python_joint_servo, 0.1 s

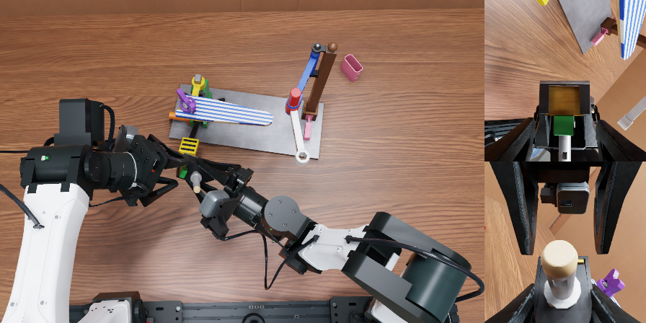R joints 54 100 27 76 -2 -40, 256 107 189, 56 83 6, 61 -46 64, 40. L joints 1 73 65 -67 43 -48, 249 140 221, 20 -69 -70, 60 -48 64, 47. Camera 27 32 912, 33 -1 -95, -2 -100 0
right.servo_j([0.945, 1.744, 0.478, 1.319, -0.036, -0.698])
right.gripper.move(0.040)
left.servo_j([0.013, 1.277, 1.139, -1.161, 0.753, -0.834])
left.gripper.move(0.047)

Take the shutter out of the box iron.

right.gripper.move(0.000)
left.servo_j([0.008, 1.280, 1.138, -1.157, 0.765, -0.834])
left.gripper.move(0.048)
